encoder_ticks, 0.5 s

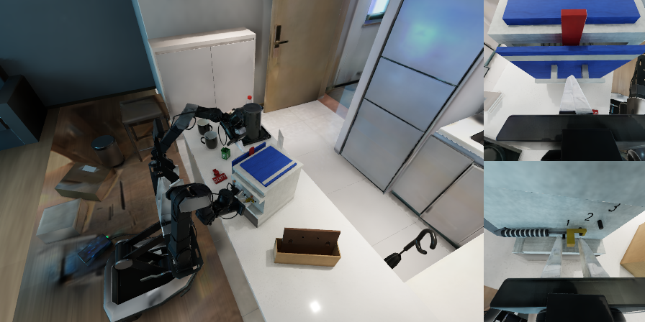R joints 19 101 -12 -67 -4 -8, 354 -231 131, 87 23 -43, 31 -94 13, 29. L joints -30 128 -123 36 -34 30, 434 10 243, 26 -78 -57, -95 -31 0, 0. Camera 87 -825 1055, 27 66 -70, 93 -38 0
2261,3202,1909,1285,2007,1958,29,1710,3503,654,2457,1665,2385,0

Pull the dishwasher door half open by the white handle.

2276,3030,1929,1434,1996,1964,30,1710,3503,654,2457,1665,2385,0
